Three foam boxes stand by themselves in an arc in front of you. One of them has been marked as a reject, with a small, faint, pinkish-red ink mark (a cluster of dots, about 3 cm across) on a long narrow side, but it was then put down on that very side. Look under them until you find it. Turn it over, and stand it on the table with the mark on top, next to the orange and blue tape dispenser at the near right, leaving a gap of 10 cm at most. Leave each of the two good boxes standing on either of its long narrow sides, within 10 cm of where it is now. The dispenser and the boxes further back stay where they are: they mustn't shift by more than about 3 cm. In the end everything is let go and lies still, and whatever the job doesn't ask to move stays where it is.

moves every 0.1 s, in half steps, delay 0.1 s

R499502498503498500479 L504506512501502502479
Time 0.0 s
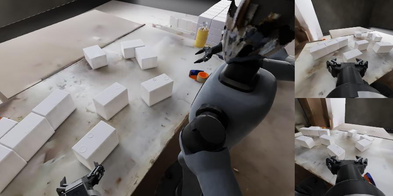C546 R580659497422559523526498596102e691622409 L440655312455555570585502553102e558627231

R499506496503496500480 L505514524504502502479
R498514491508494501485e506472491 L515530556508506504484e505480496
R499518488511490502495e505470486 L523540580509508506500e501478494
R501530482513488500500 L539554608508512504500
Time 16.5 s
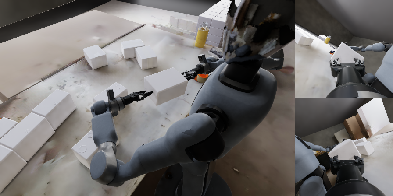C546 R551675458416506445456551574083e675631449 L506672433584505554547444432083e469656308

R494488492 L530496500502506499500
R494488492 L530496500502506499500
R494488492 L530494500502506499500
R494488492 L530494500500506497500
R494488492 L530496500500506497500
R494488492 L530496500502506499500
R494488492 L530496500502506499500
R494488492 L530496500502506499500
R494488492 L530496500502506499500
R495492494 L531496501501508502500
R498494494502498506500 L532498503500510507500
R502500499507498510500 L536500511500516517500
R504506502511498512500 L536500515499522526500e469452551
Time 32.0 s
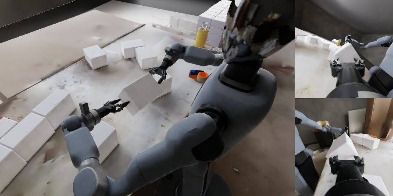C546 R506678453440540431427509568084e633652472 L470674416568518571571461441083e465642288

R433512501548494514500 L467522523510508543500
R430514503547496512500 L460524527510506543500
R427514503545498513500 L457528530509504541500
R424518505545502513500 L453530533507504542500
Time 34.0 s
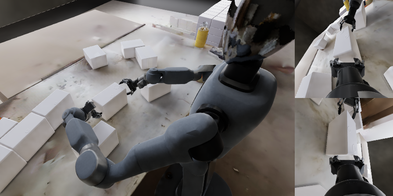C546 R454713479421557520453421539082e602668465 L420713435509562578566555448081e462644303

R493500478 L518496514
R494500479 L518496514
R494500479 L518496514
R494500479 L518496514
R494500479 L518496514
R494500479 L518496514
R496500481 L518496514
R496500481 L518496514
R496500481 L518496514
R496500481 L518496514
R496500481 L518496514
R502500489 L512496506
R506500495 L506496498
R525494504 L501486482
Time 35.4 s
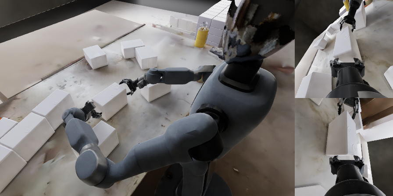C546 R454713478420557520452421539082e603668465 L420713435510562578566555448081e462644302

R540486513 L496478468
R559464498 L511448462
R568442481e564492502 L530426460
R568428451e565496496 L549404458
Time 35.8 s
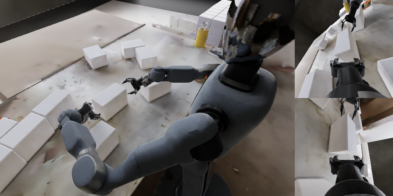C546 R462709477421558518451422539082e610666466 L421706428510561578566555448081e462641295

R565422441501498504500 L555400453502502503500e517474420
R547428419497490510500 L548404434505502506500e528470404
R530438407494486512500 L543412417506504508500
R517448390494484515500e529524468 L534426396504502509500
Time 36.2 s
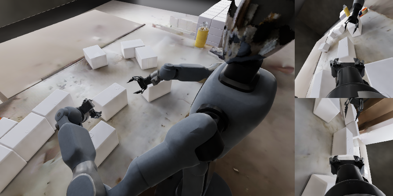C546 R473696462418555513453421539082e621665465 L428687415509560579564557449081e466633277

R511452382495482516500e520534460 L536432392506500511500
R504464369494482515500 L537450387504498512500
R498468371495484514500 L540460387504498512500
R494482366494482512500 L536478382503496510500
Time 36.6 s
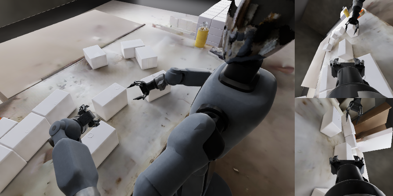C546 R474687438412547500457417536082e625671458 L432674392502558582560564453081e478616254

R493492365494482512500e490550440 L534492379503494510500
R491506369494484509500e487554430 L532514376503492510500
R490514367492484509500 L526528375502492509500e568364481
R489524383493484508500 L518548378500492507500e546390501
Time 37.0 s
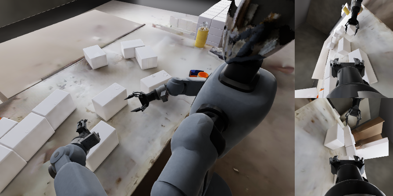C546 R472686411409539488459415534082e622679448 L436673367492554584556572459081e494592241

R492540393495484504500 L508558381499490508500
R495550411496486501500e495524456 L500574387500490507500
R498554421494486499500e497520460 L488582391500490507500
R502556443496488498500 L482582406499490506500
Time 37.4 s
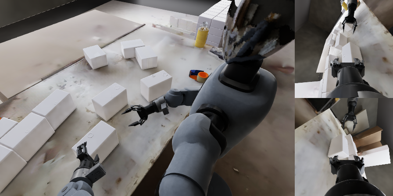C546 R470692390410535475459415532082e619684441 L437684344483552584553576463081e500579242

R504552462498488497500 L478576421499492506500
R503540480499492496500 L483552448
R501526492 L487536462
R500512497 L492514483
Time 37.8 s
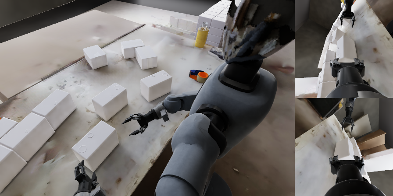C546 R471700382412536468455416531082e619685438 L434697331479552583552578465081e497582242

R501506502 L498508494e492498506
R501504504 Le494494505
R501502504
R499502506
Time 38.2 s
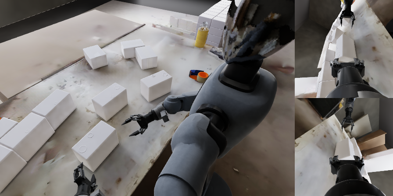C546 R471701382412536468455416531082e619686438 L433698329479552583552578465081e495583243

R499504506
R501504504
R501502504
R499502506
R499502506
R499502506
R501502504
R501502504
R488512511500500500500 L490510507502500503500
R476520518498498501500 L479520516
R446542538497496502500 L457544533506502505500
R425558554497494502500 L435560547511504512500
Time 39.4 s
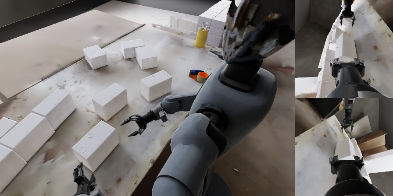C546 R467704382413534465455416531082e616686438 L431701332478550584551579466081e493588243

R417568563497494502500 L427566553514506515500
R416566558497492502500 L428564547513506518500
R431554542496492501500 L442546539516506518500
R446540531494492502500 L460536530515506516500
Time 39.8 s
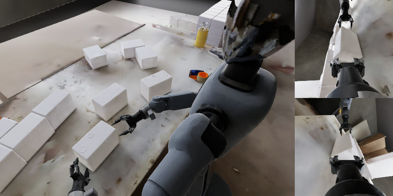C546 R452714390415530457455416531082e605686440 L419714344478538590540587473081e484610248

R462526509 L481522522507502510500
R467520500 L498514524
R478506487 L510504523
R485502484 L518500527
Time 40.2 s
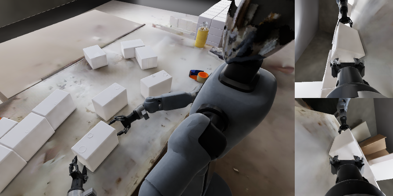C546 R445719392416528454455417532082e597686439 L414718347476533591534591477081e481619251

R494494485 L524494525
R498488487 L527488522502506496500
R511470494496496495500e501488524 L537472529500506490500
R521454502491494492500e507484535 L545456536498506484500
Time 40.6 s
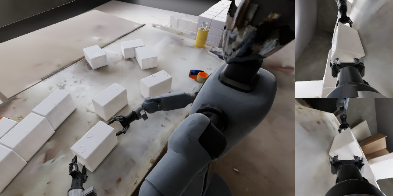C546 R444719392416530455453418532082e596685439 L414717347475535590535590475081e481617250

R534442515485490486500 L561446551496508478500
R542440523480490483500 L570444560494510472500
R545444533477492482500 L578446567493512468500
R547450532476492481500 L578450567493512468500
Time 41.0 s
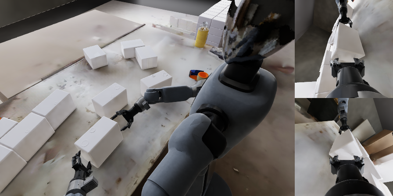C546 R452712396423535446441429539082e599682447 L422711352483546587549581467081e484608247

R547454535476492481500 L579454565493510468500
R547456535476492481500 L579456565493510468500
R549458535473492478500 L582456566493512465500
R549458535470492477500 L581456567495512464500
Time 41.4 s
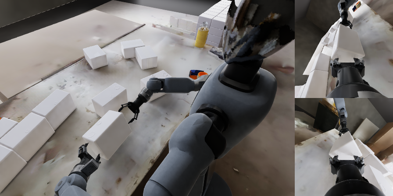C546 R463705403433536436428449547082e603678453 L433705359497557582566563459081e485605246

R549462538470494477500e514490515 L582454569495510464500
R551466541469496476500e516492511 L583454570495510461500
R551462541465498474500 L584450572496512458500
R553464540465498474500 L584450572495512456500
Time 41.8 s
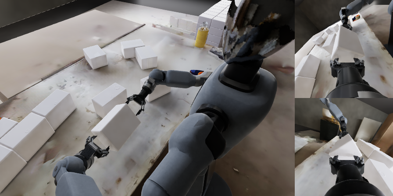C546 R475699411442533425418475552082e606675457 L446700368516562577579538452081e483609248

R552460539464500475500 L579448568496510455500
R551458537462502473500 L577446569496508455500e477570535
R548458534462502473500 L575446566498508454500e477574540
R548456534462504473500 L572442566499508453500
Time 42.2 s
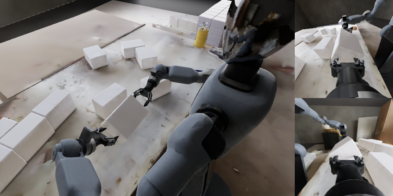C546 R487691420448523418417506555083e612672460 L457693377537560571585508448081e478619254

R546454528461506475500e542476519 L567440562499508453500
R543454527462508476500e549474518 L564434562501506454500
R540460520465510477500 L555430556501504454500
R535456513466510478500 L549430551502506456500
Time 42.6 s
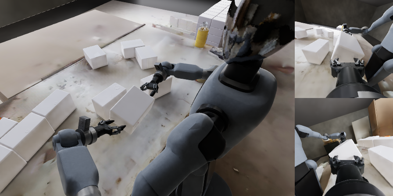C546 R496682429446509417424536554083e620668463 L467685386555548568583478449081e474629262

R522462503476508485500 L537442539504506469500
R514472495484504492500e528480511 L530456530504504479500
R506486485493500498500e514482512 L526468521504504489500
R504500482 L523478518506506495500
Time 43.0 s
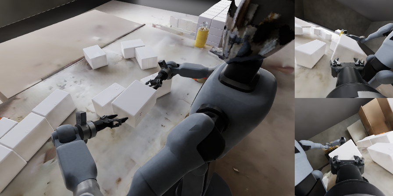C546 R500675432440501420431551552083e627666463 L470678390563539567577462449081e471633267

R500500480 L521480514506506498500
R501500482 L521482514506506498500
R501500482 L522482513506504498500
R501500482 L522482513505504496500
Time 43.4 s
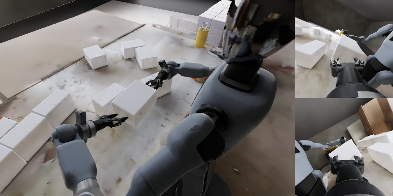C546 R500675432440502420431551552083e628665464 L470677391563538567577462449082e471633267

R501498482 L522482513505506496500
R501498482 L522482513506506498500
R501498482 L522482513506506498500
R501498482 L522482513506504498500
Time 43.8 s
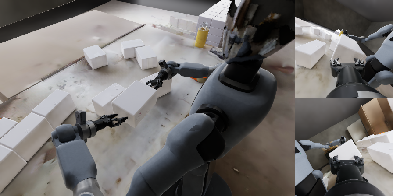C546 R500675432440502420431551552083e628665464 L470677391563538567577462449082e471633267

R501498482 L522482513506504498500
R501498482 L524482512508506497500
R500498480 L524482512508506497500
R500498480 L522482513505504496500
R501498482 L522482513505504496500
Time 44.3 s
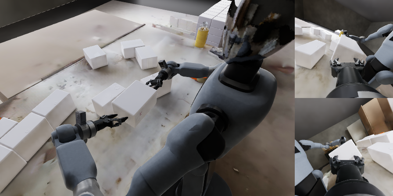C546 R500675432440502420431551552083e628665464 L470677391563538567577462449082e471633267

R501498482 L524480515506506498500
R511496484494500499500 L532478516505506494500
R520494487490502497500 L540476520504506489500
R544492495482508493500 L560476530503506480500
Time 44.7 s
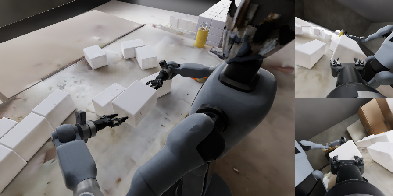C546 R501675432439500420433553552083e630664463 L470677391564537567577460450082e471634268

R561490504474512489500e580468490 L577478539500506473500
R576502515468516487500e595458483 L591488551497506467500
R582512523463520488500 L596492558497502462500
R583522527463524488500 L597502562497500462500
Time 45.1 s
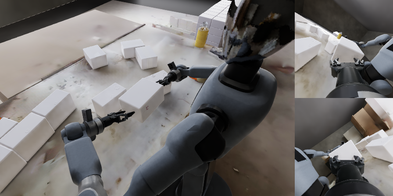C546 R513674438429489430443567548083e645658460 L481676398569527567568445452082e471638271

R582526529463524488500 L597508562497498462500e501540532
R579526528464526489500 L595510563496498465500e504538532
R578530527466528491500 L596516560496498468500
R576530525468528491500 L595514559497498470500
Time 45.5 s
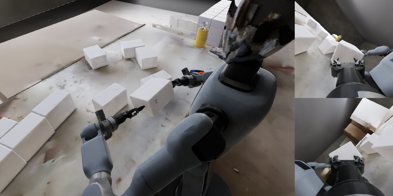C546 R529678449415478452457582539083e662650453 L495680410570513570555427459082e472646277

R577528522470530490500 L595514556497498470500
R576524521472532489500 L594512554495498471500
R576524518472532489500e559462435 L593510553494498472500e514540535
R579522518474530489500e555462431 L594508554492498473500e511536537
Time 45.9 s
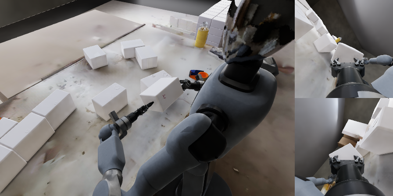C546 R544684459405477482472591530083e674641444 L509686421568503574541415466082e476657283

R578518521474532489500 L597508555492500473500
R578516527475532486500 L597508559490500473500
R576518528474532485500 L597510559487500472500
R577518532474530482500 L597508565484500472500e520540553
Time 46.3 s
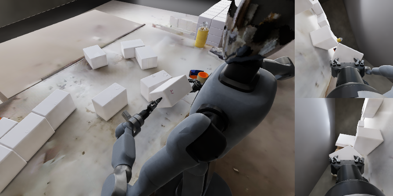C546 R561689469402485512487598518083e683632432 L523691433565498576526407476082e480665290

R575518536473528480500 L596510568481498472500e519536558
R571518544472524479500e525436454 L595510573480500473500
R569520548472522479500e520438460 L593510577477500472500
R566522558472518476500 L594514582474500472500
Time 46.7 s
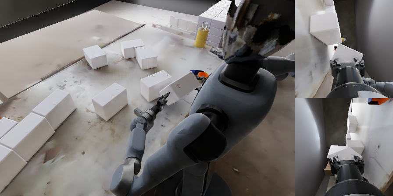C546 R579694482407504537504600499083e689619423 L539697448561499579508401493082e485673302

R560526563471514475500 L593518583474498472500
R549530565471510475500 L585522586474498475500e537526585
R543534567472506476500e500478503 L579526585474498475500e535520589
R531536561474500479500e498500507 L567528579474498479500
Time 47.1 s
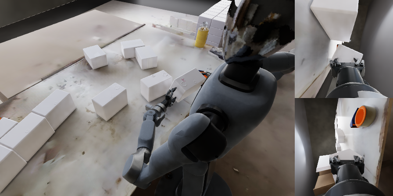C546 R595702498417530547521595476083e690608422 L554704465559505581489402514082e494680316

R527536560477498482500 L565528573477498480500
R512536549480496487500 L553526560482500483500
R503540538484494489500e491522534 L543528550486500485500e521498562
R493536518488492494500e493534518 L531526534491500492500e508492547
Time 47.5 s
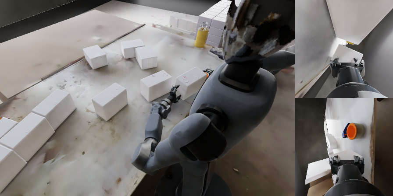C546 R604711512424548544532586461083e689608426 L563713478558512581476408530082e501683330

R487528510492494499500 L525518524496500495500
R482520496493494500500 L520508513
R479512488496492501500 L516502505
R478504487497492502500 L517492502e490490513
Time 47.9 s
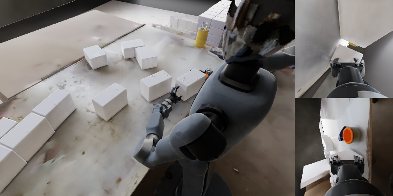C546 R605716516426553542535583457082e688613429 L564719482557514581474410534082e502682336

R478500487500494503500e500510500 L517486502e488490511
R476496485498494504500e500508497 L516482501
R478496484498494504500 L516482501
R478496484498494504500 L514482502
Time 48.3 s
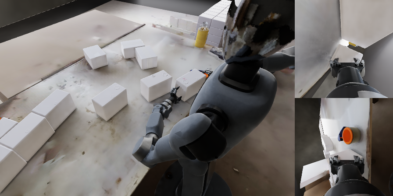C546 R605717516426553542535583458082e688614429 L565719482557514581473410534082e501681337

R478496484498494504500 L517482502
R478496484497494502500 L517482502
R478496484497494502500 L517482502
R478494484498494504500 L517482502
R478494484498494504500 L517482502
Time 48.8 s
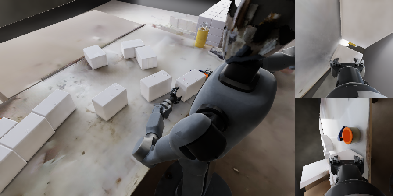C546 R605717516426553541535583457082e688614429 L565719482557514581473410534082e501681337

R478494484498494504500 L517482502
R478496484498494504500 L517482502
R478496484498494504500 L517482502
R489496496497494502500 L504482492
R502494506497494502500 L491482482
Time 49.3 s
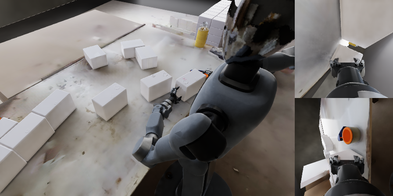C546 R605717516425552541535583457082e688614429 L564719482557514581473410534082e501681336

R524484509503500500500 L485474471
R547476512506506498500 L480470467
R569466505510512497500 L471456465504502499500e453480465
R574454505515514496500 L468444464506504498500e449476466
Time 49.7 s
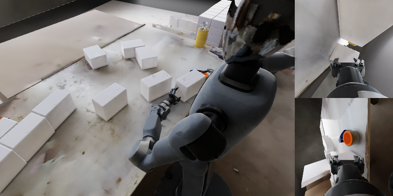C546 R612714517426551543534584459082e689612425 L561715476558512581473410533081e496680330

R574446502513514498520 L464436462506504501520
R568440501510510497520e512486426 L467434460504502499520
R547452499508506497515e507496440 L477444470504502499515
R528466501504504499505 L488462481
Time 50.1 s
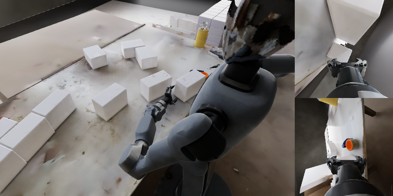C546 R626704518432549554533587463099e692609412 L553705469559510580472409531099e488676323

R504482499 L497480492
R499494498 L500490497
R495500496 L500494500
R496500498 L500496500
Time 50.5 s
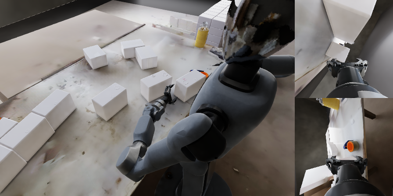C546 R629701518433549556533587464102e692608408 L552702467560509580473409531101e486675320

R496500498
R496500498 L500496500
R496500498 L500496500
R496500498 L500496500
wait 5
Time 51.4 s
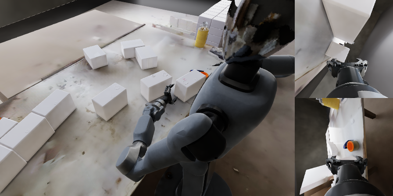C546 R629701518432549555533587464102e692608408 L552701467560509580473409531101e486675320

hold
hold
hold
hold
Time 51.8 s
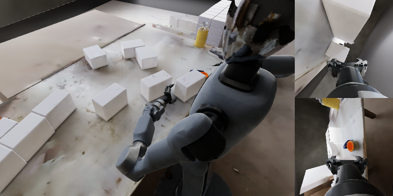C546 R628701518432549555533587464102e692608408 L552701467560509580473409531101e486675320

hold
hold
hold
hold
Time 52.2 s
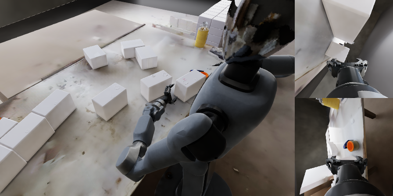C546 R628701518432549555533587464102e692608408 L552701467560509580473409531101e486675320

hold
hold
hold
